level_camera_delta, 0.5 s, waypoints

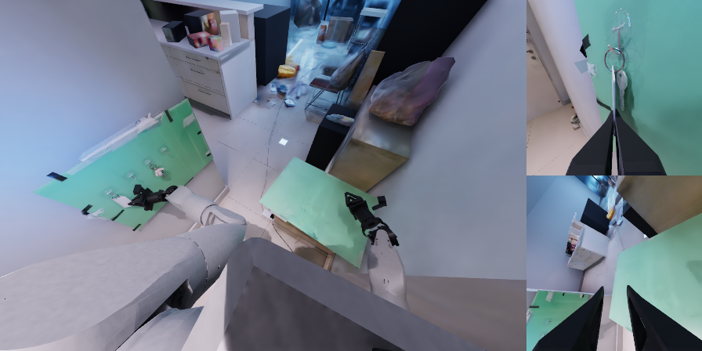R 399 639 290, -10 36 93, 54 80 -25, 34. L -672 702 281, -96 -1 -28, -28 10 95, 2. Base. Head 25 57. Camera 933, 0 84 54, 100 0 0

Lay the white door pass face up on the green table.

R500500500500500500501 L502489500499502499498 B500500500
